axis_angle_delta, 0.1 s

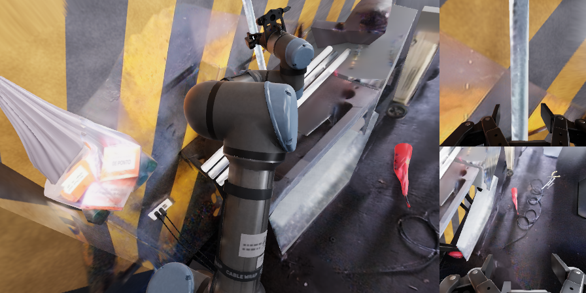R 376 -311 396, 46 -2 -89, 1 -100 3, 88. L 861 423 311, 64 75 -13, 76 -64 6, 65. Camera 72 8 736, 44 48 -76, 49 -84 -24

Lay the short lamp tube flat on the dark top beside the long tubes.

right gripper: 8.8
left position: 1.5 1.6 -0.3; rotation: -0.66 0.40 -0.63 0.1; gripper: 6.6
